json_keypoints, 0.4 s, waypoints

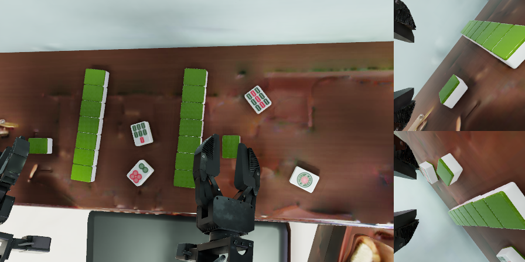R 306 -155 82, 89 1 -45, 28 78 56, 47. L 305 275 91, 89 -1 -45, -27 80 -54, 69. Camera 302 -212 715, 4 18 -98, 1 -98 -18
{"right": {"points": [199.5, -155.7, 136.9, 297.1, -181.2, 63.7, 315.8, -128.5, 101.1]}, "left": {"points": [197.8, 275.7, 145.8, 292.7, 309.9, 67.1, 316.5, 239.2, 115.3]}}

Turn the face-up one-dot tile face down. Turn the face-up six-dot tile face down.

{"right": {"points": [197.4, -155.3, 136.3, 289.4, -159.6, 52.2, 319.7, -151.6, 112.5]}, "left": {"points": [196.2, 274.8, 145.6, 282.8, 280.6, 51.5, 323.1, 268.4, 130.2]}}
